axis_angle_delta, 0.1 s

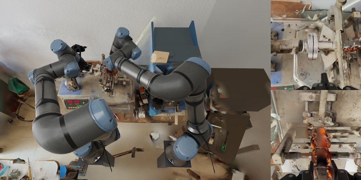R 570 187 412, -1 37 -93, -100 -5 -1, 31. L 491 332 453, 28 -16 -95, -1 -99 16, 0. Camera -149 -29 1244, 52 3 -85, 3 -100 -2

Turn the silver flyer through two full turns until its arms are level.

right gripper: 0.0
left position: -4.0 -0.6 -10.9; rotation: 0.06 -1.00 0.00 15.4
